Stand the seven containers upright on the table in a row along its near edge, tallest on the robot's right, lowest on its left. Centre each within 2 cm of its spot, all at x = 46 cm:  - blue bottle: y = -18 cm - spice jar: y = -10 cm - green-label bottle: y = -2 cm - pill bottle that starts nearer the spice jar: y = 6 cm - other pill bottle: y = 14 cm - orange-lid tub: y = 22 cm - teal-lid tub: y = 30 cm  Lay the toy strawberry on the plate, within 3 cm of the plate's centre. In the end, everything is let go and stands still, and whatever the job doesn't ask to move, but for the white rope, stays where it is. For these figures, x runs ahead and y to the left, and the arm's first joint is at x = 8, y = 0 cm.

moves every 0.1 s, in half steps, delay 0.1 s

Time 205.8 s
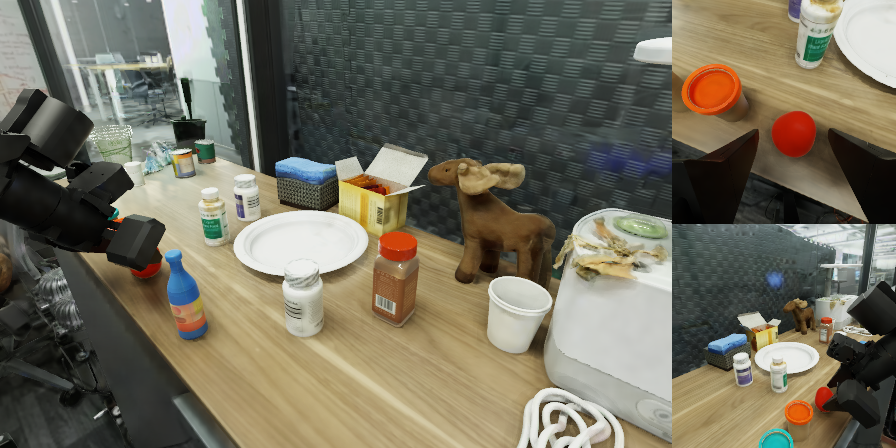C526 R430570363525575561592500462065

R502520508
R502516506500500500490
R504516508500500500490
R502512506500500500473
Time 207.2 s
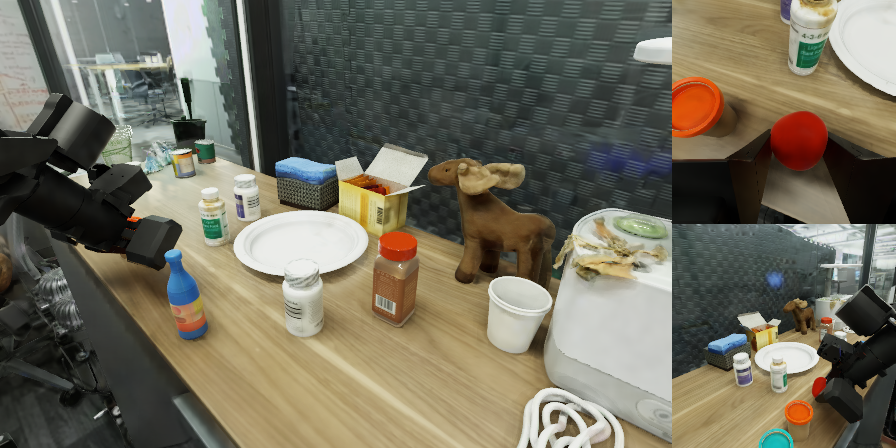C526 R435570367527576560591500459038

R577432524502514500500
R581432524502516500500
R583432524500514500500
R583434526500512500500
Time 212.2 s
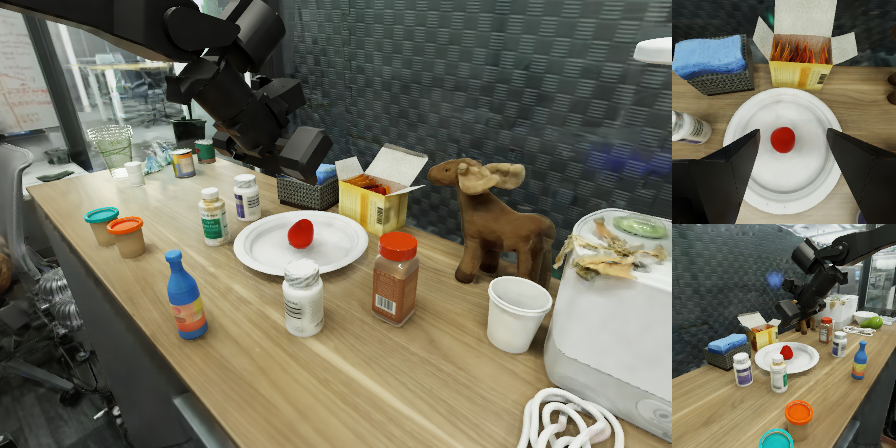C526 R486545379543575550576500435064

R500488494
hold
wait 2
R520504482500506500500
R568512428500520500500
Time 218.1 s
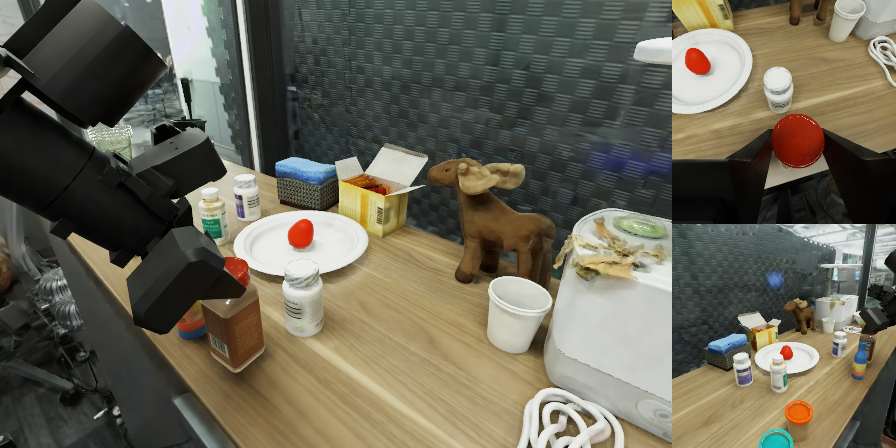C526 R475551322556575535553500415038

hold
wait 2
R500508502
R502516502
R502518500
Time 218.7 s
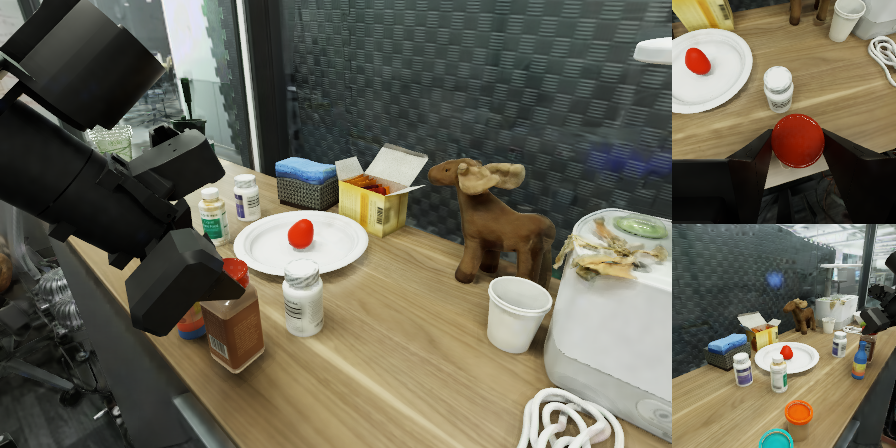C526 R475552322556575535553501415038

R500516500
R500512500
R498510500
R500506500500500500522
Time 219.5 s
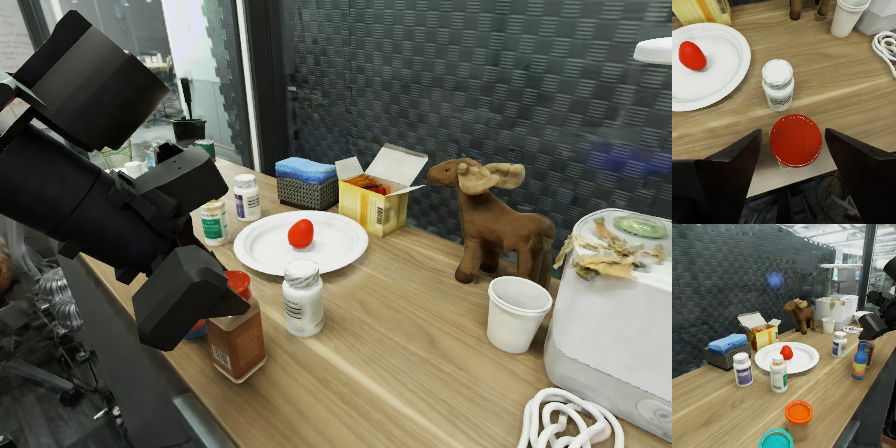C526 R475555322556575535553500415059

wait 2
R496492498
R490482498
R478464501500496500500
R466452507500492500500
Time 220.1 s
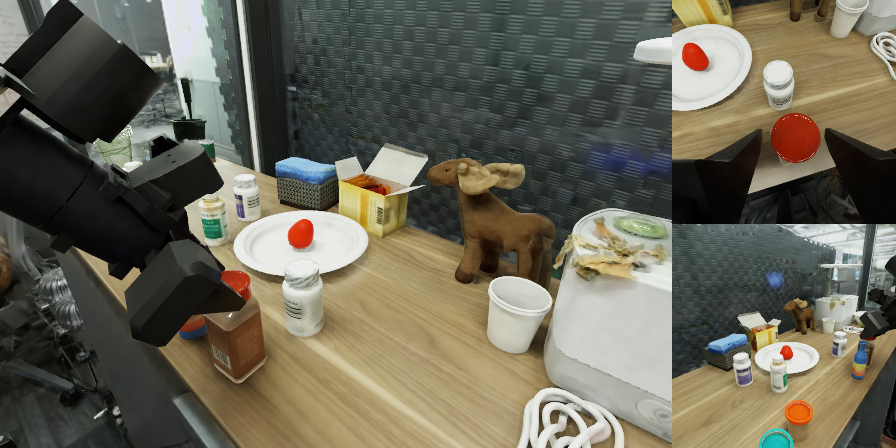C526 R474553322556575535553500415059

R458452513500490500480
R456458517500488500480
R474478509500492500491
R492490504500498498510
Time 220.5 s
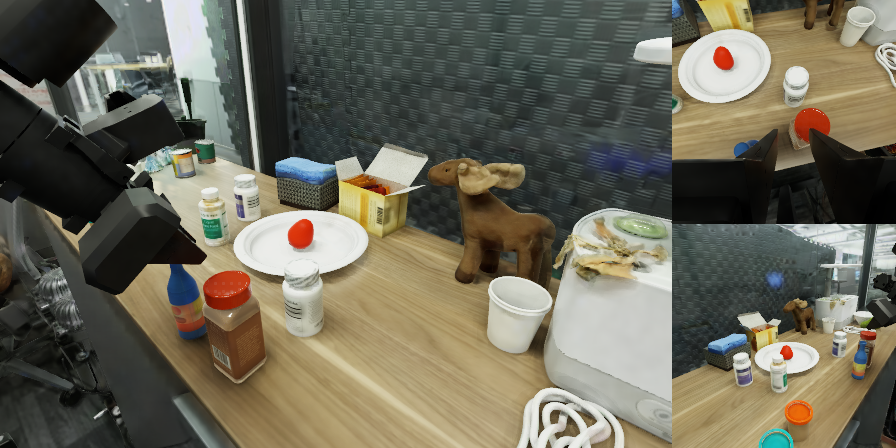C526 R466544324553575539558500419035

hold
hold
hold
hold
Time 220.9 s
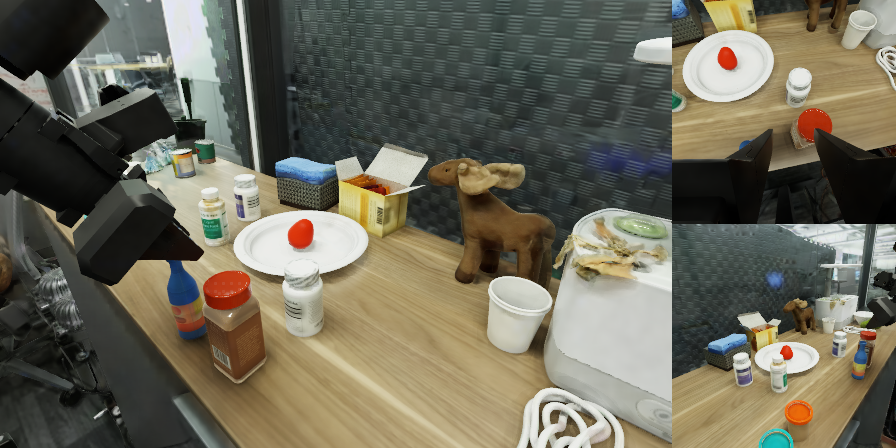C526 R466544325553575539559500419038

R476508517500492500500
R431522544500476500500
R415526550500472502500
R451516527500484502500
R488502506
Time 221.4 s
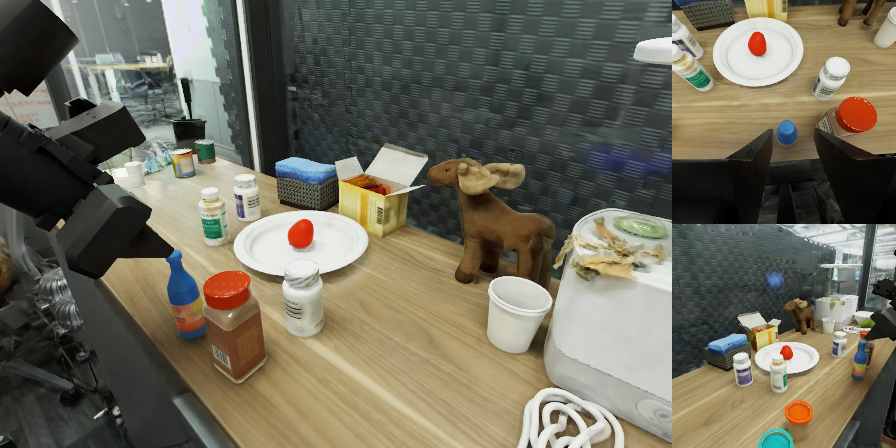C526 R454547332547575546570500428038

R502500500
hold
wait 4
R504510506
R510520508
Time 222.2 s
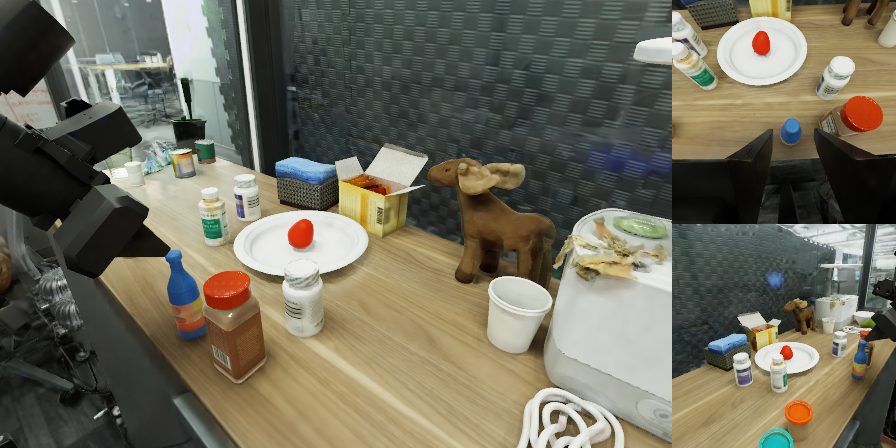C526 R454547332547575546570500428038

R510522510500498498500
R510522510
R512524510
R508518508
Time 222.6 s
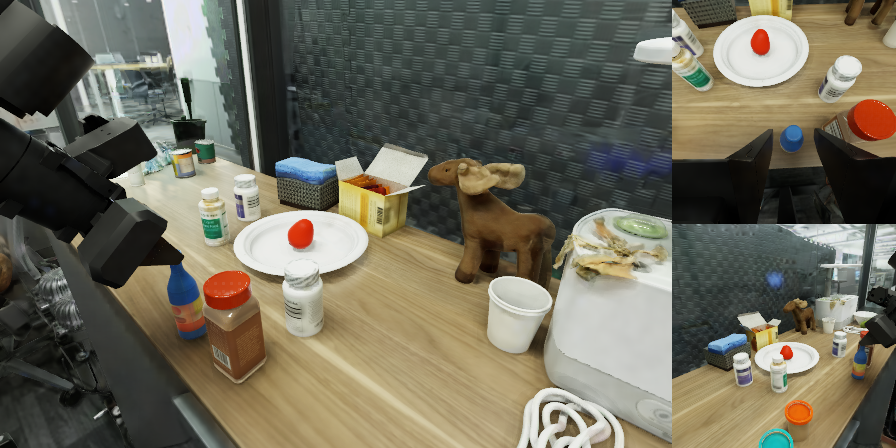C526 R457552334548575546570500429038

R506512506500500500490
R504512504500500502490
R504508504500500500476
R500504502500500500483
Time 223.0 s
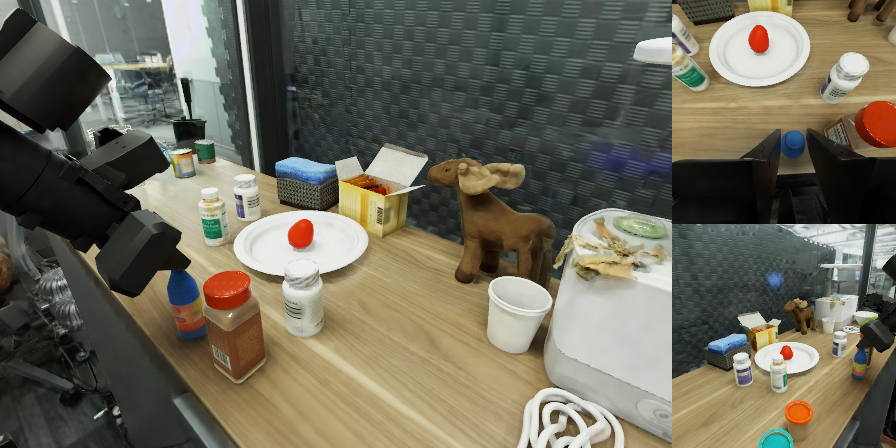C526 R458554335547575546570500429021

R500502500500500500489
R500502498500500500495
R498502498500500500495
R500500500500500500495
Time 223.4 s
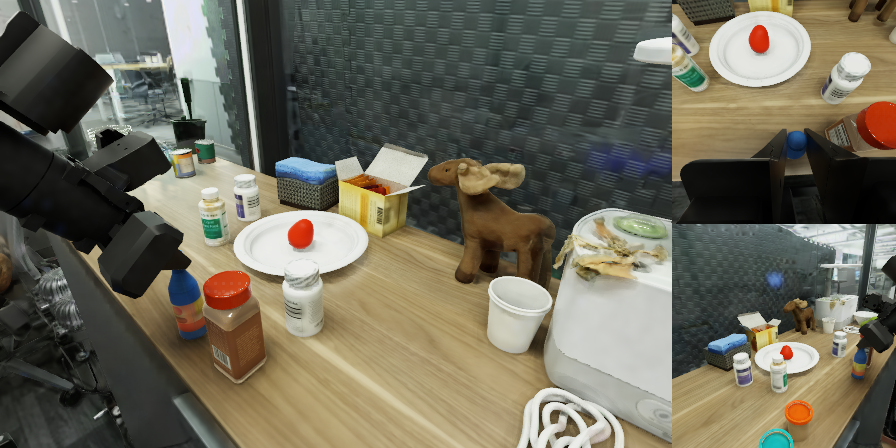C526 R458554335547575547570500429013

R500488500
R500474500
R498450498
R498432498
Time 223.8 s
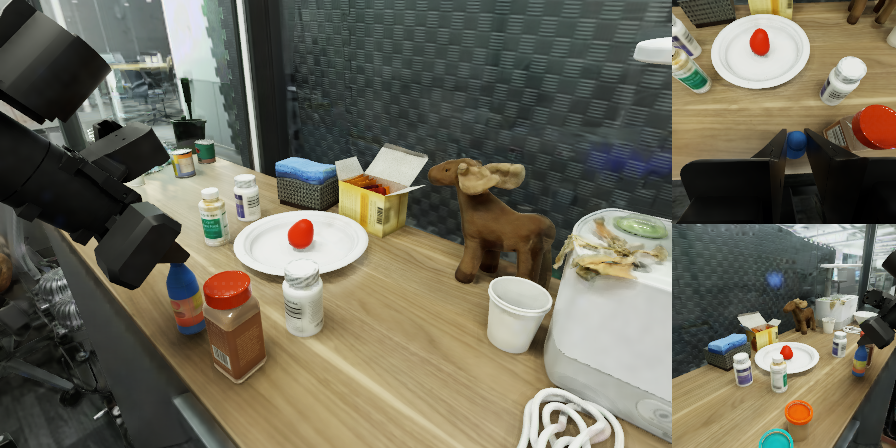C526 R458551335547575547570500429013

R500412500
R498406498
R498412498
R498426498
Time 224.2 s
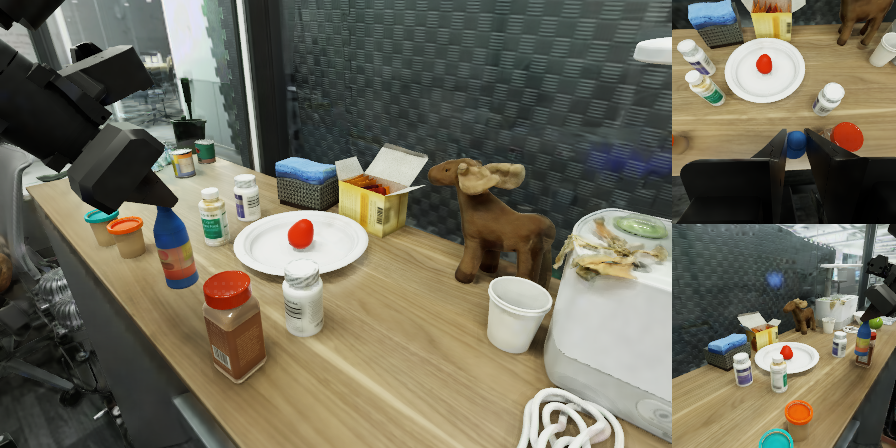C526 R458534335547575547570500429013

R500460500
R500488500
hold
hold
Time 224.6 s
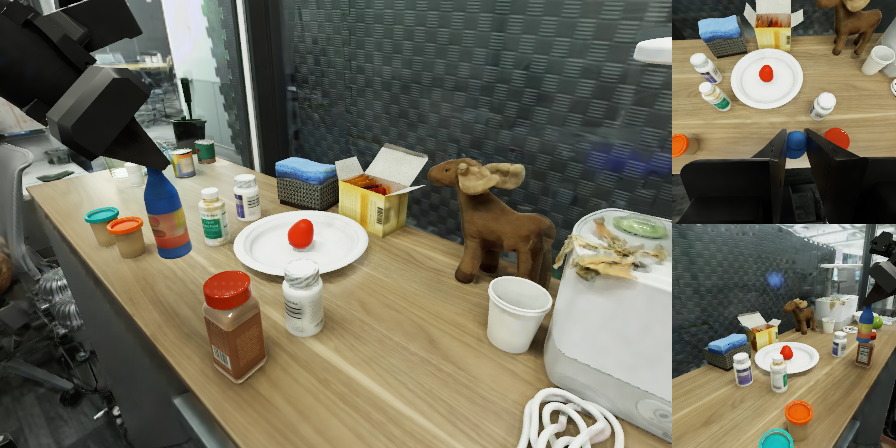C526 R458527335547575547570500429013

hold
R516496492500506500490
R555484467500518500490
R602468432500534500490
R628460401500546500490
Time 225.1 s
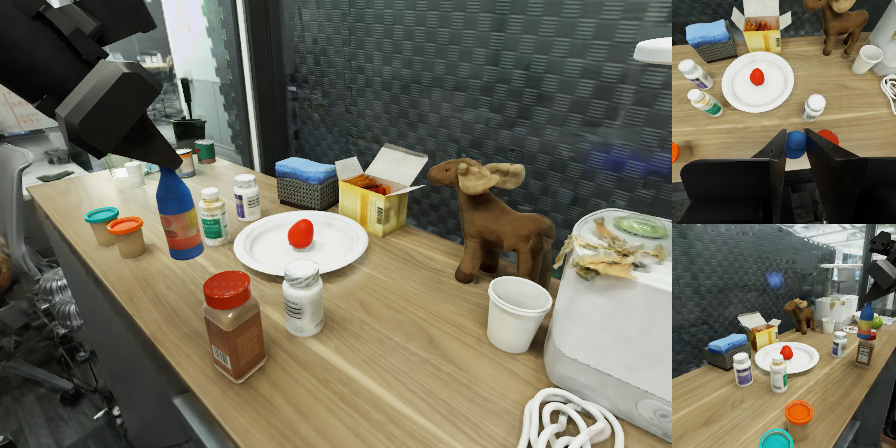C526 R468524329552575541561500421013

R629460383500548500490
R607470389500542500490
R566480422500526500490
R527492467500510500490
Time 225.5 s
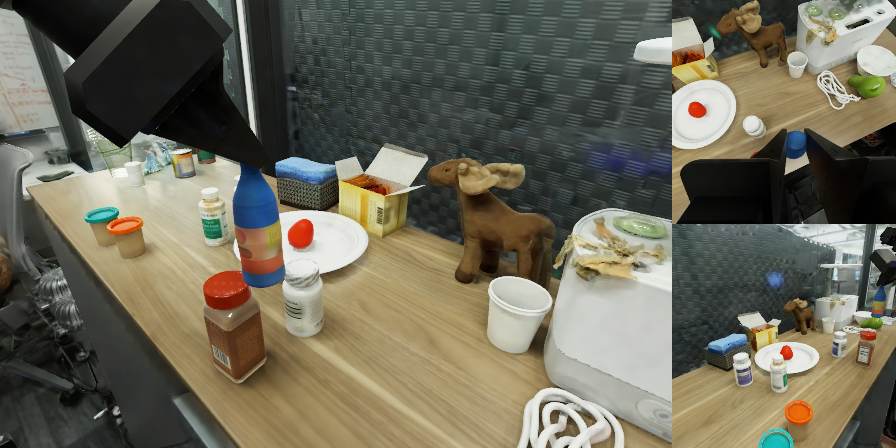C526 R488518310561575526539500408013

R506498492
hold
hold
hold
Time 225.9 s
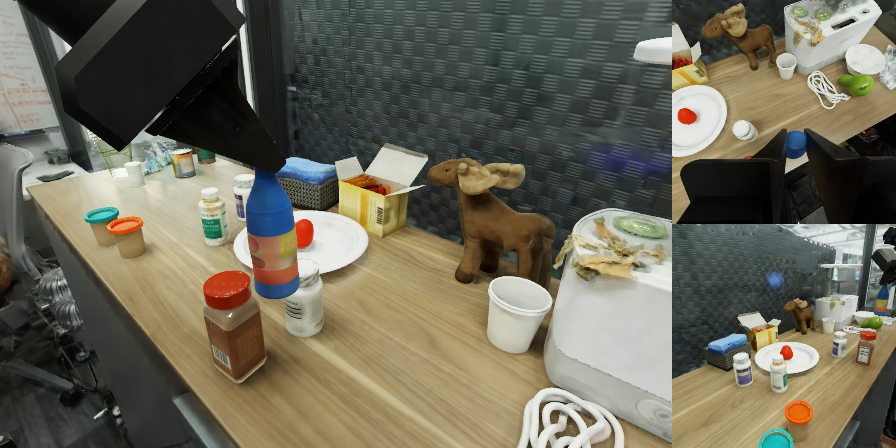C526 R490518308562575524536500407013

hold
R504508500
R508532504
R512562506
R512588506
R508604502
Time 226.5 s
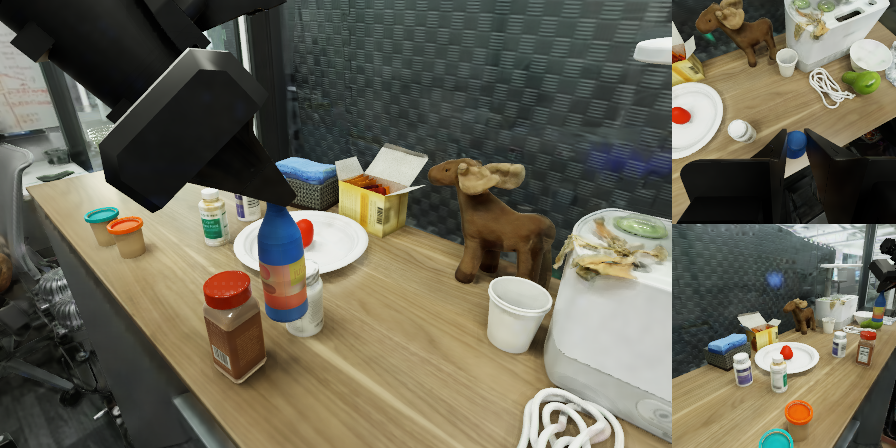C526 R491526308562575524536500407013

R500608500
R492598498
R490578494
R492548496
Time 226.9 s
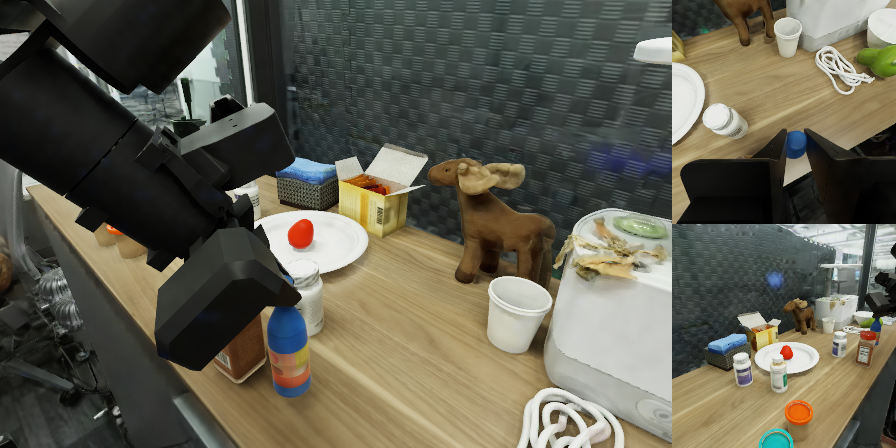C526 R491546308561575524536500407013

R496518498
R498504500
hold
hold
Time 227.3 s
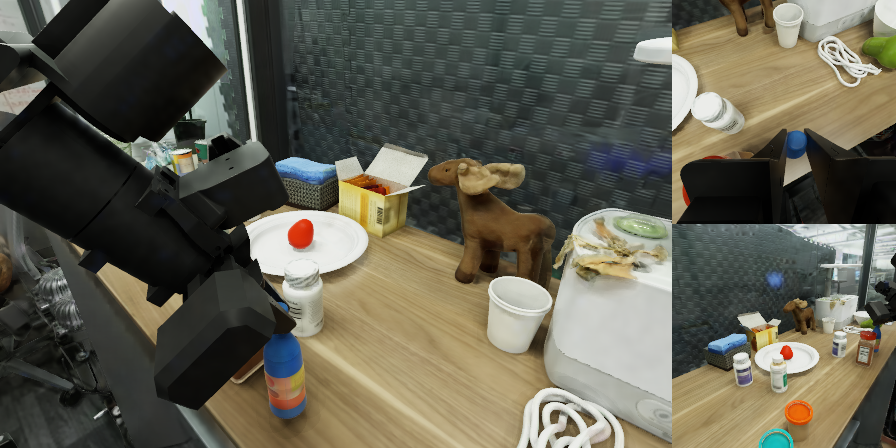C526 R490550308562575524536500407013

hold
R500508502
R502516500
R502518500
R500518500
R500512500
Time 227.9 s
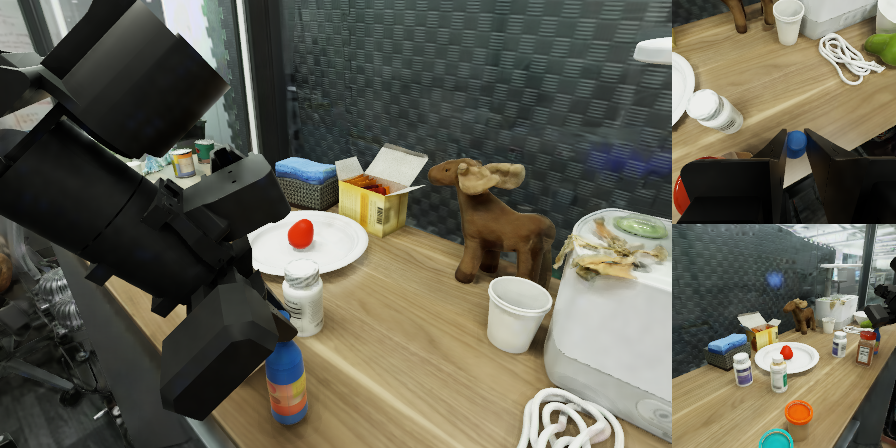C526 R490553308562575524536500407013

R500508500
R500504500500500500520
R500504502500500500520
R498502500500500500518
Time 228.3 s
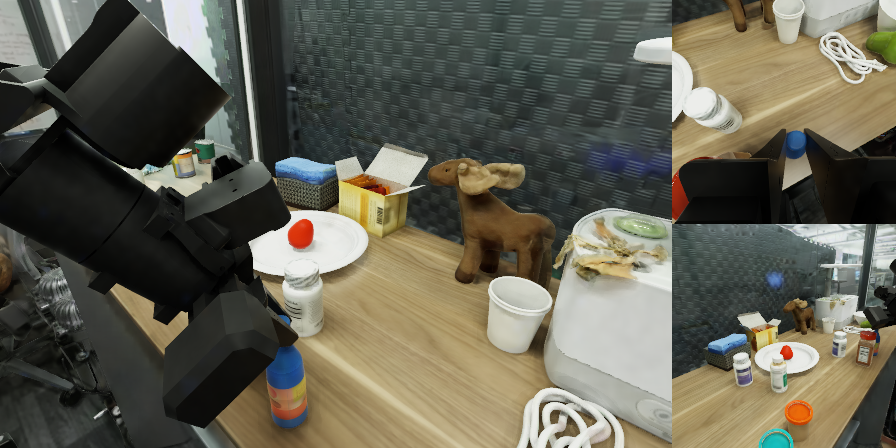C526 R490554308562575524536500407034

hold
hold
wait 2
R500490500
R500482500
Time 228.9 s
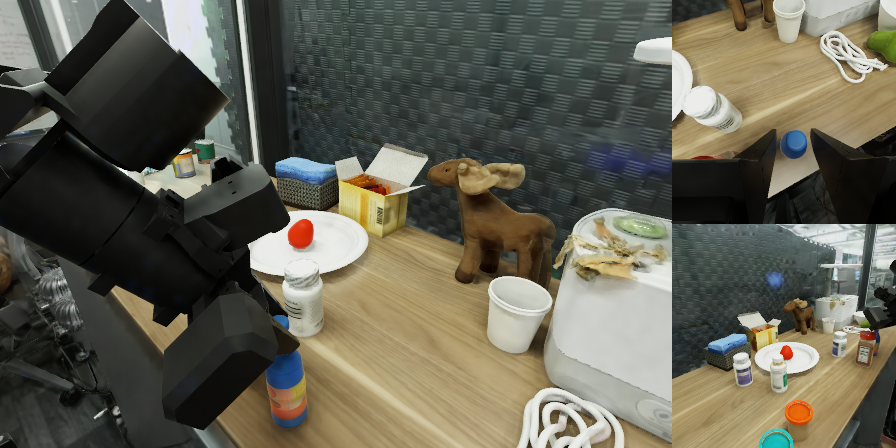C526 R490554308562575524536500407032

R504464506500498502500
R506452510500496504500
R510452518498494506530
R513460528496490506530
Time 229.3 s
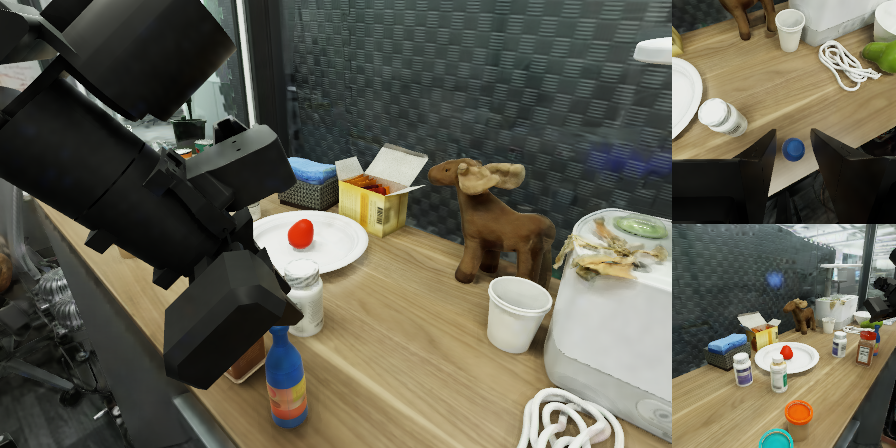C526 R491547309560576525537501407038

R508478518498494504517
R502492506
hold
hold
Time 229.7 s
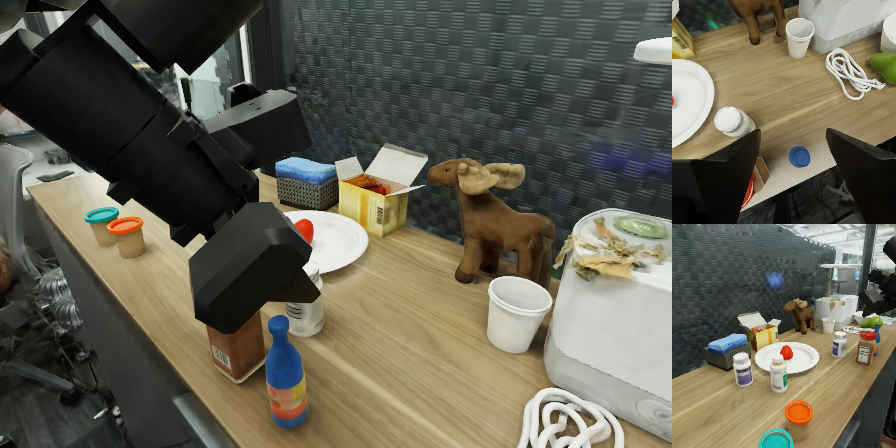C526 R492543312557578526541500409061

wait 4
R499510528496490504500
R490536592490466512500
R475556643486448518500
R471552625488454516500
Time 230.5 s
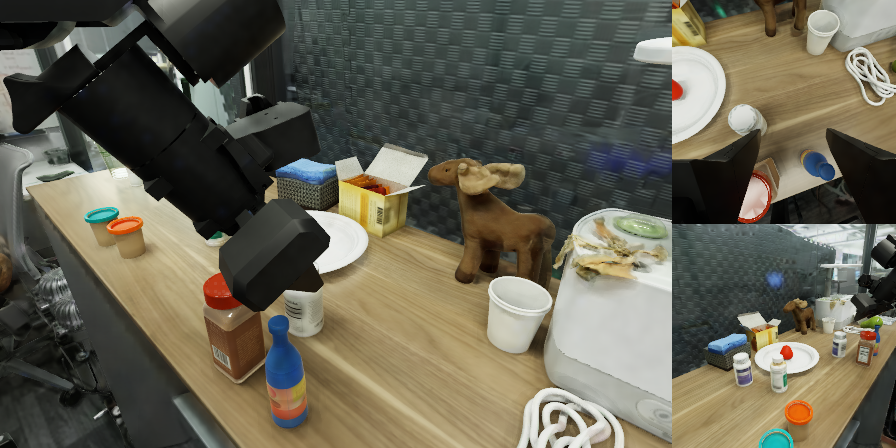C526 R490550327546583532558500418061

R483524560494478508500
R496504512
R504496498
hold
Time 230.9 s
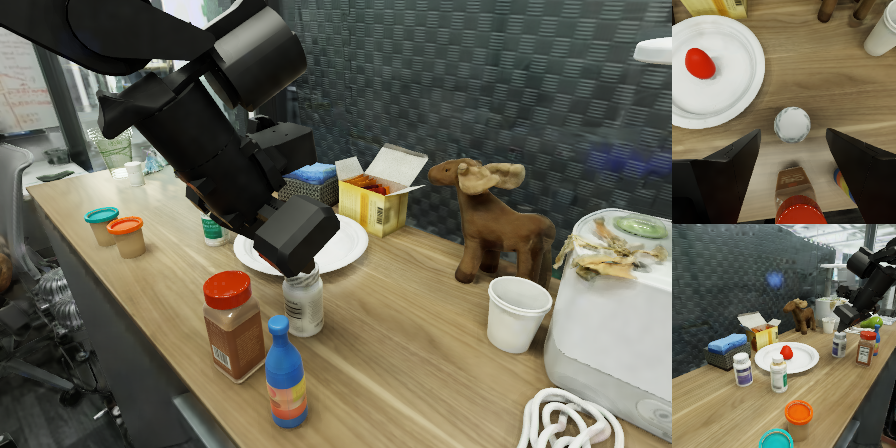C526 R488553335539586534566500425061

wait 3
R504510504
R506522510
R508524508502500498500
R508524506
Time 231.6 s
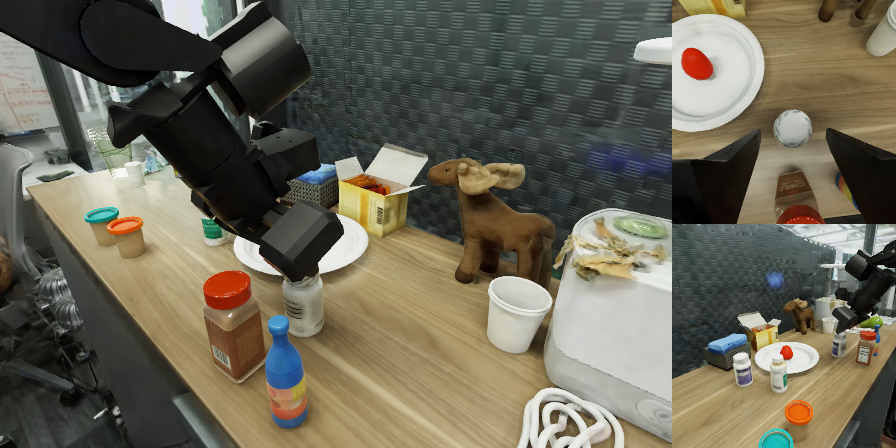C526 R489555336539586534566500425061

R508520506
R508518506
R506516506500500502489
R506514504500500500489
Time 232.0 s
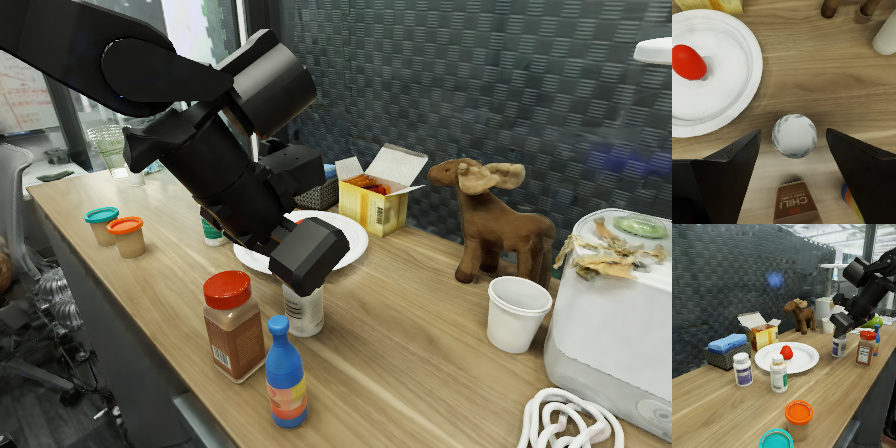C526 R490559337539585535566500425057

R502506504500500500474
R500502500500500500480
R500500498500500500486
R500504498500500500493
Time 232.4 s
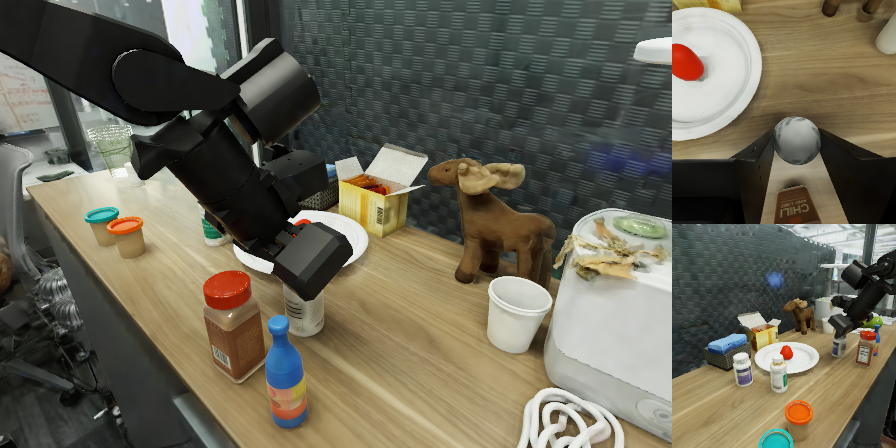C526 R491560337539585535566500424034

R500500500500500500493
R500500500500500500493
R498488500
R496478498
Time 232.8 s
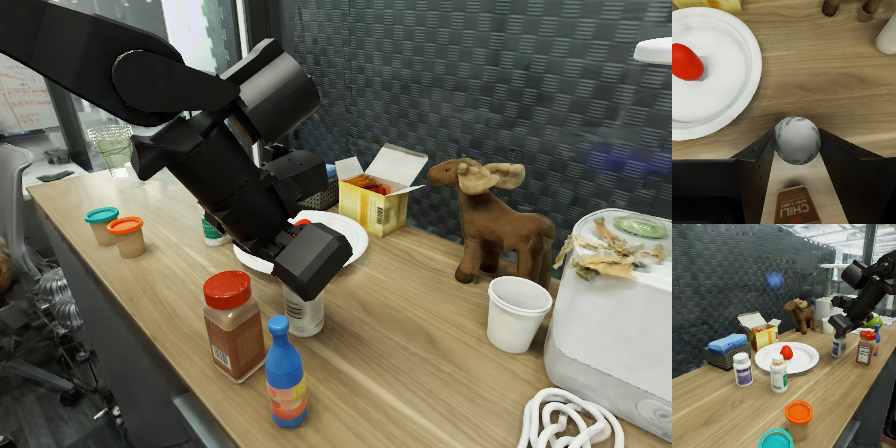C526 R491560337539585534566500424034

R484464492
R470454491
R478470493
R494488498
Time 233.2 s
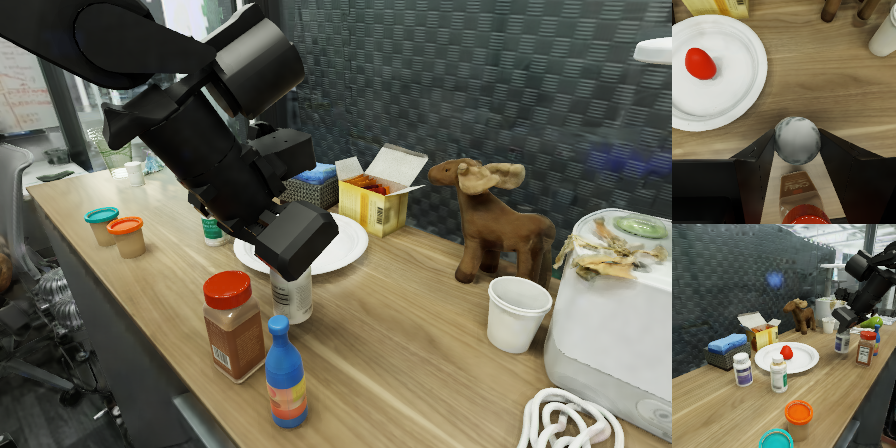C526 R487554336539585535566501425034

hold
hold
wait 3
R476500513500496500490
R415504546500486500490
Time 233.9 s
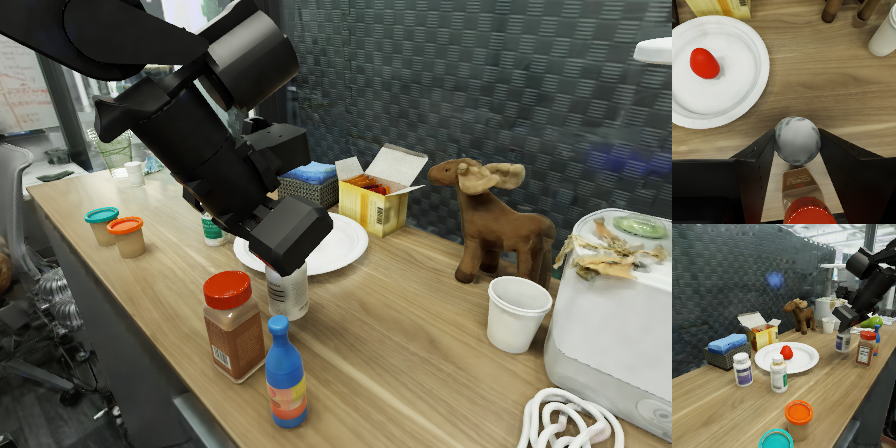C526 R486553336539585535566500425034

R344512574498472502490
R304520571498466502490
R315524546500468502490
R374518521500478502490
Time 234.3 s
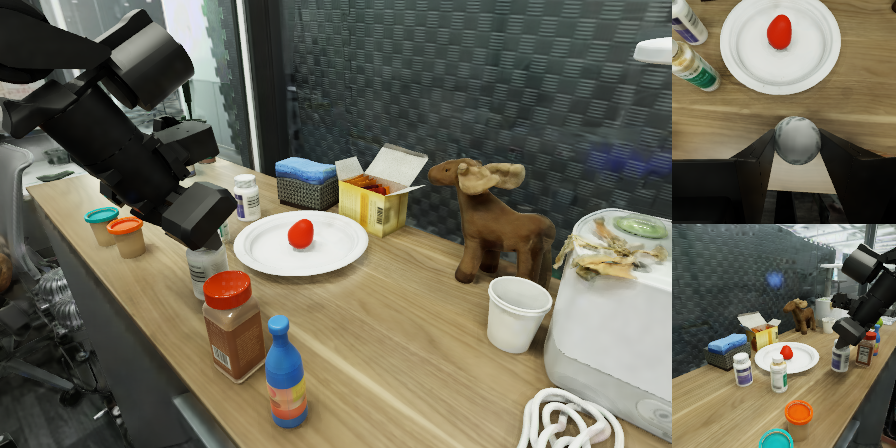C526 R456555348532586541579500438034

R448508505500492500490
R490500500
hold
hold
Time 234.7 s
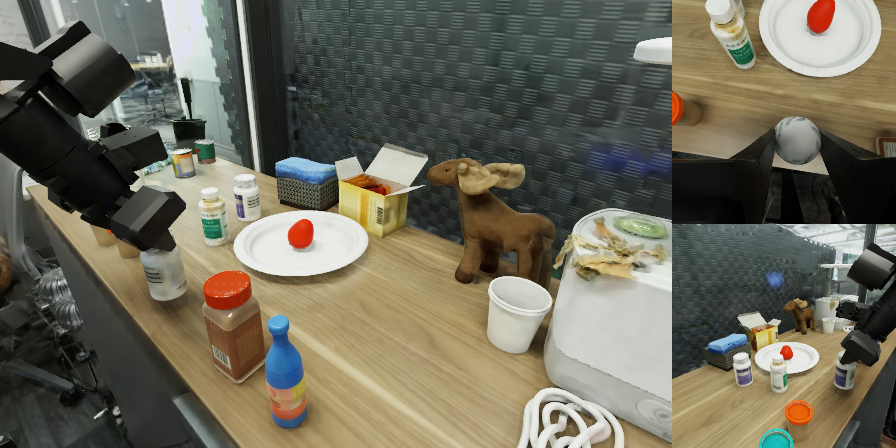C526 R445556349529585543582500443034

hold
R500510500
R500518500500498502490
R500520498
R500516500
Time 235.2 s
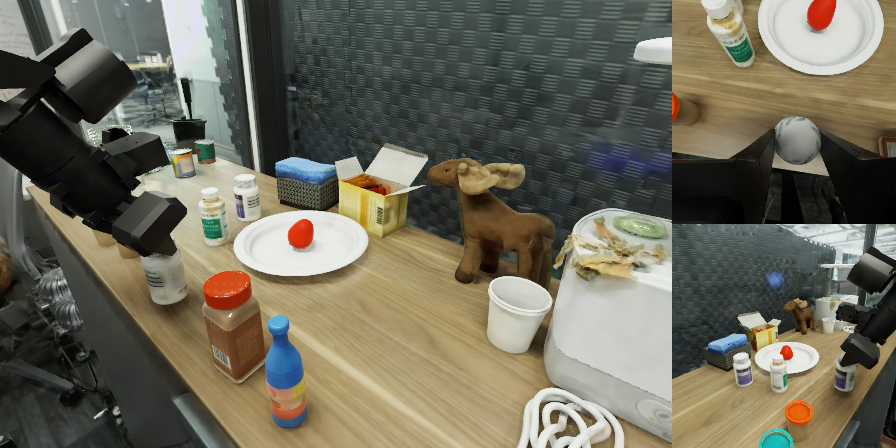C526 R445559349529586543582501443034

R500510500
R500508500
R500504500498500500522
R500502500498500500522
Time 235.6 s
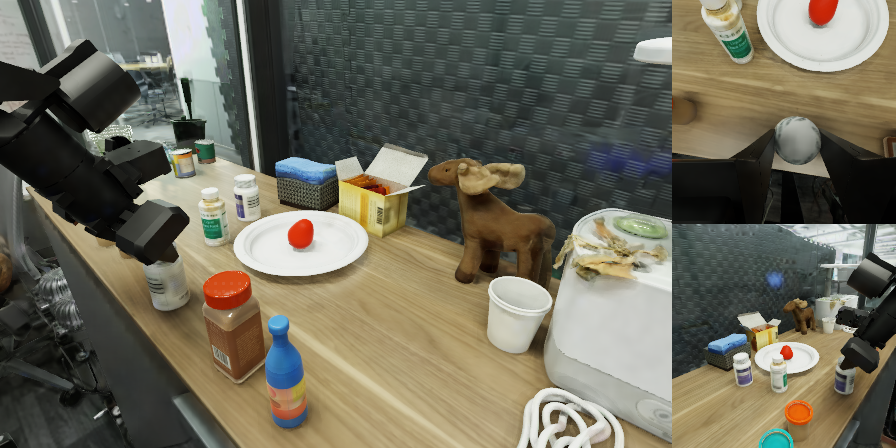C526 R445560349529586543582501443037

R502500500500500498516
hold
hold
hold
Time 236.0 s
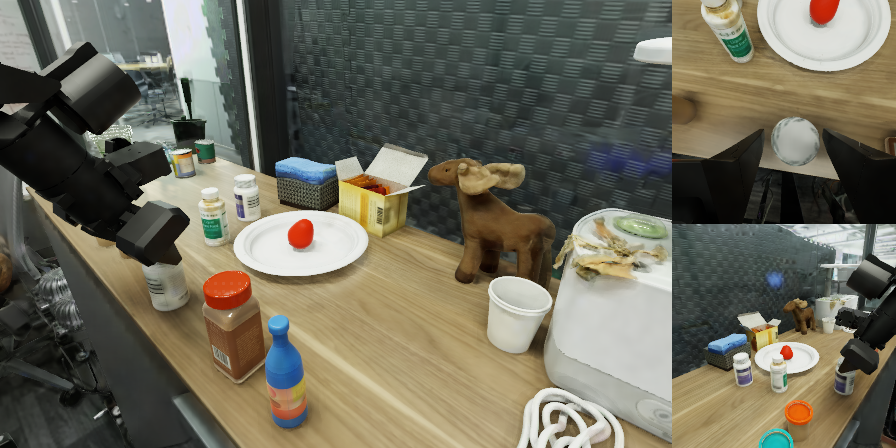C526 R445561349529586543583500444054

hold
R498490498
R496482496
R490468498502496500500
R484458500502492500500
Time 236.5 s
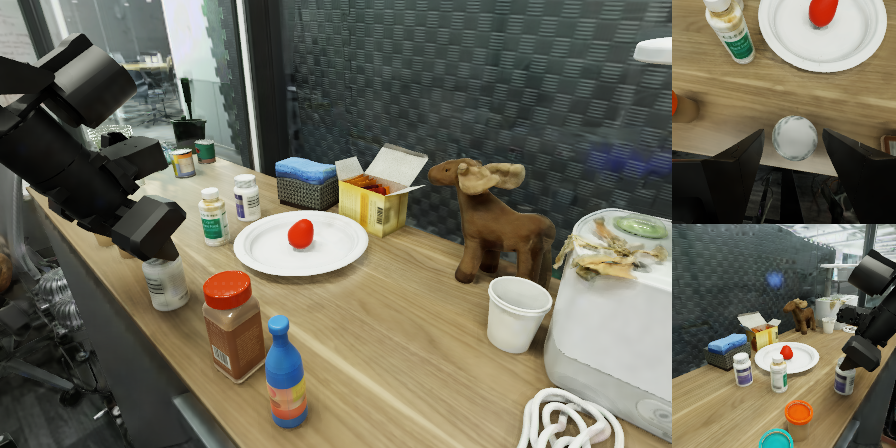C526 R445558349529586543583500444054

R480454506502486498518
R480456512504482498518
R490474510504488498508
R496492502
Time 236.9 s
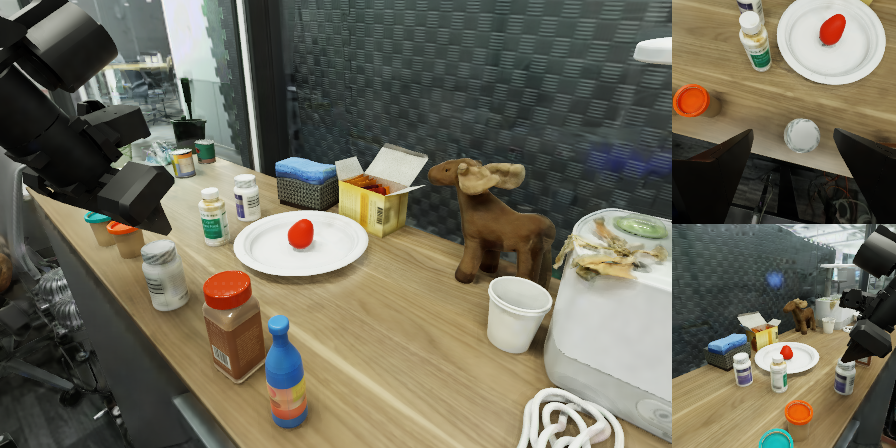C526 R441549351525584548588500453071

hold
hold
hold
R488508518502490500500
R458520565506462498500
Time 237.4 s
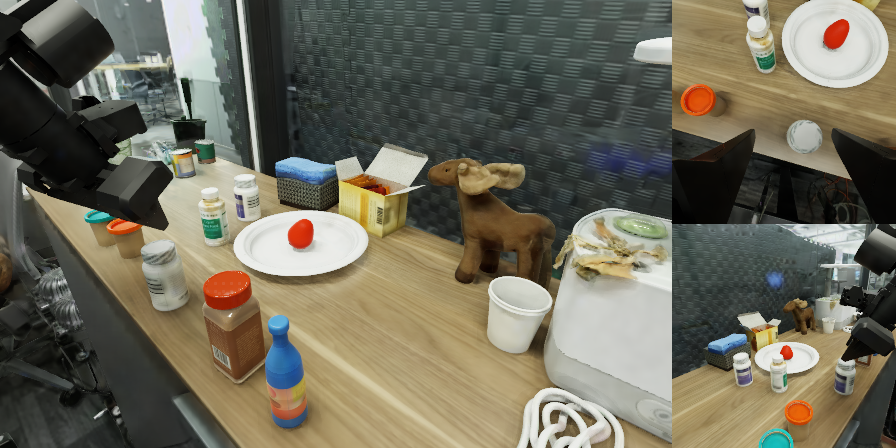C526 R441549351525584548589501453072

R419538608512434496500
R387546625518416496500
R385544607520422496500
R414530568516446496500
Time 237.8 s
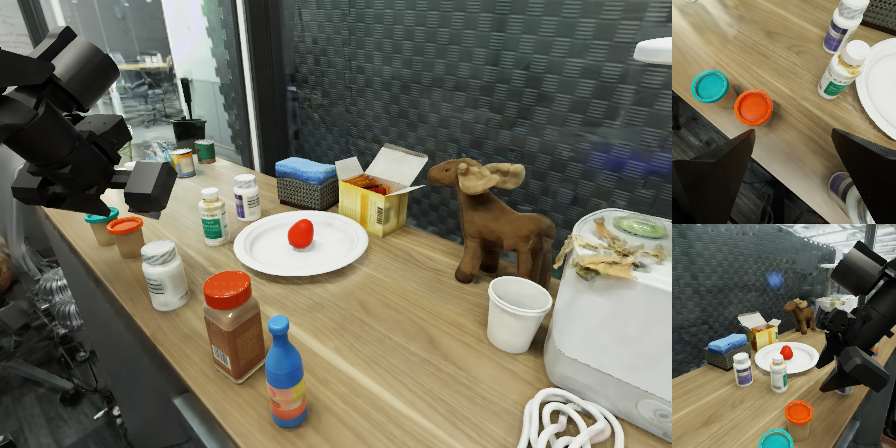C526 R425557371501578562600501496072

R461514527506476498500
R494504504
hold
hold
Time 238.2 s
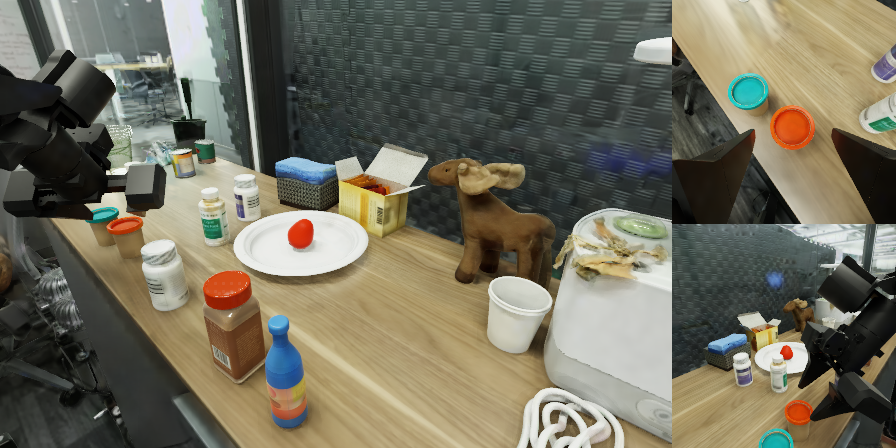C526 R417560376491576565599500513072

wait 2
R500510508
R498520514502502500500
R498522516
R496522514
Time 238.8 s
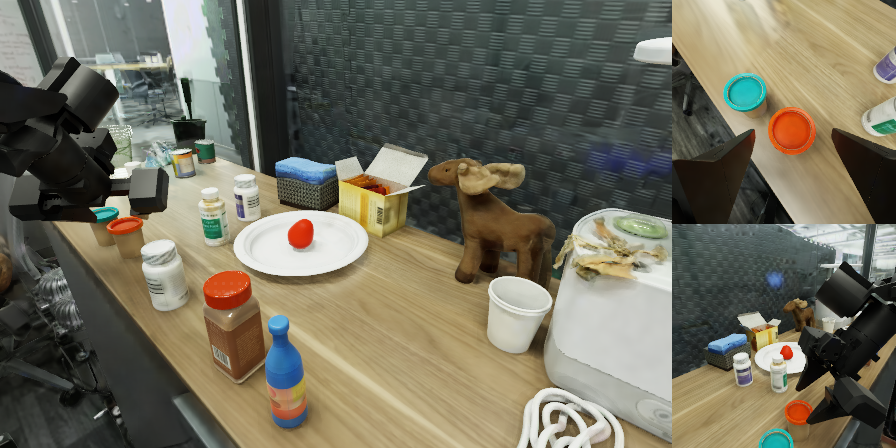C526 R417563379492575566599500513072

R498522512
R498518512
R500512510500500500490
R500512510500500502490
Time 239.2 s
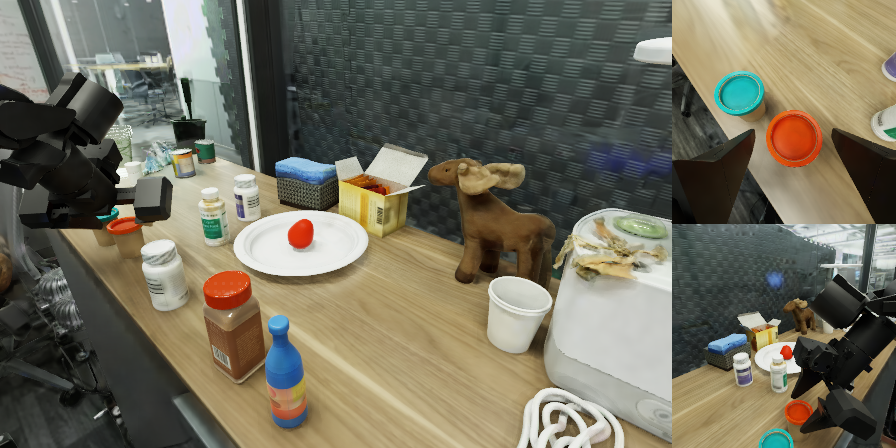C526 R417566380492575566599500513069

R498506506500500500472
R500502502500500500481
R500500500500500500485
R500500500500500500492
